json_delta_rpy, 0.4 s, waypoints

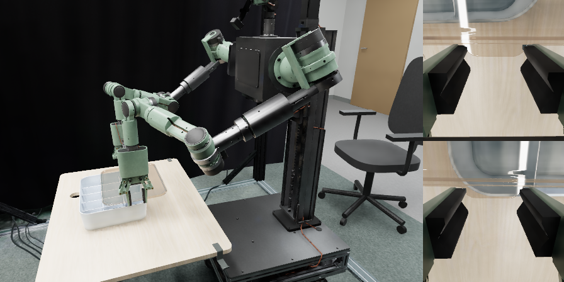R 622 -177 111, -2 -2 -100, 100 6 -2, 40. L 606 155 111, 0 2 -100, -100 -6 0, 40. Base. Camera 639 1125 677, -29 -89 -34, -95 30 0

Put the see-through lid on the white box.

{"right": {"position": {"x": 0.1, "y": 0.0, "z": 0.0}, "rotation": {"roll": 0.0, "pitch": 0.0, "yaw": -0.1}, "grip": 0.49}, "left": {"grip": 0.50}, "base": {"forward": 19.2, "left": -0.5, "turn_left": 0.0}}
